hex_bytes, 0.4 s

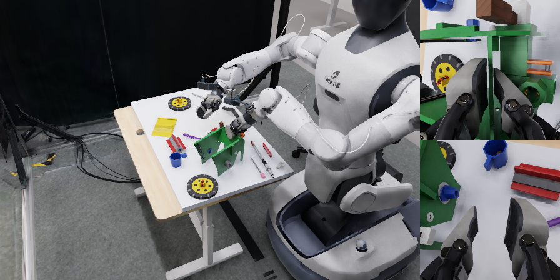R -33 829 1183, -52 42 -75, -74 22 63, 27. L 77 839 1071, -66 75 10, 64 48 59, 4. Camera 971, 0 63 78, 100 0 0

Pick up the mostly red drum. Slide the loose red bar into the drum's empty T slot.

800800800800800800CB17CB840856800800800FFF
